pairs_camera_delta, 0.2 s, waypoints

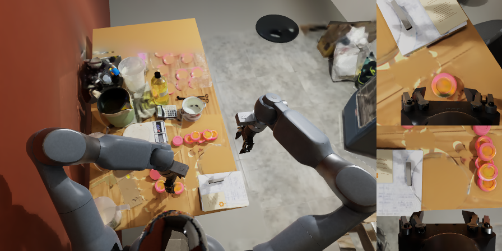R 223 91 1082, -18 51 84, -13 -86 50, 71. L -51 270 1104, 16 55 82, -38 80 -46, 71. Camera 1146, 1 -50 -87

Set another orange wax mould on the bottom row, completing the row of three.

R: position x=+0 y=+0 z=+0 rotation rx=+0.0 ry=+0.0 rz=-0.1 grip=+1 | L: position x=+3 y=+13 z=+19 rotation rx=+0.0 ry=-0.3 rz=+0.3 grip=+1
